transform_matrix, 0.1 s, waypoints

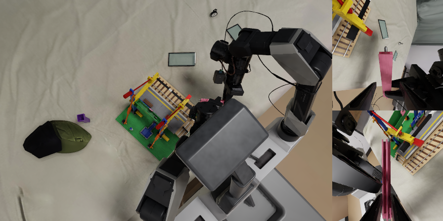R 221 -198 237, -37 51 -78, 64 -47 -61, 13. L 231 -163 248, 22 -77 -60, 36 -51 78, 43. Camera 207 104 1060, 15 -14 -98, -67 -74 0
right matrix: 0.673 0.642 -0.367 0.221 0.724 -0.469 0.506 -0.198 0.153 -0.607 -0.780 0.237; gripper: 0.013
left matrix: 0.905 0.364 0.218 0.231 0.390 -0.509 -0.768 -0.163 -0.169 0.780 -0.603 0.248; gripper: 0.043

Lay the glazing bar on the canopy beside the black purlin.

right matrix: 0.673 0.642 -0.367 0.221 0.723 -0.470 0.506 -0.198 0.152 -0.606 -0.781 0.236; gripper: 0.000
left matrix: 0.908 0.356 0.223 0.233 0.390 -0.515 -0.763 -0.170 -0.156 0.780 -0.606 0.241; gripper: 0.042
